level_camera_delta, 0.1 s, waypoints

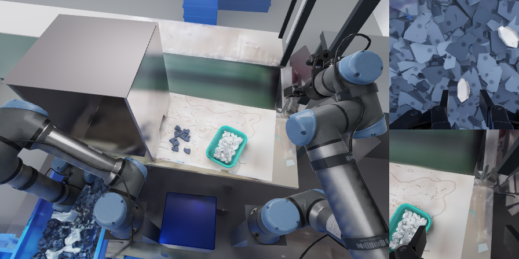R 379 602 511, 3 88 48, 100 -1 -4, 88. L -621 1225 387, 0 100 0, -91 0 42, 37. Camera 1035, 0 85 52, 100 0 0

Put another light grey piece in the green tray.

L499515498500499500499
